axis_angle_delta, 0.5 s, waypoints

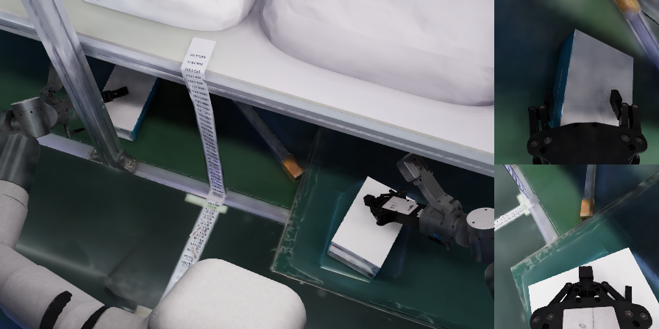R 462 -115 132, 22 78 -58, 89 -41 -21, 0. L 538 533 30, 76 -17 -62, 22 -84 50, 70. Camera -62 -63 1279, 40 16 -90, 38 -93 0

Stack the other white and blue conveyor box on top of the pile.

right position: 0.8 3.1 -0.1; rotation: 0.35 0.64 -0.69 3.7
left position: -0.2 -2.5 0.6; rotation: -0.17 0.15 -0.97 10.3
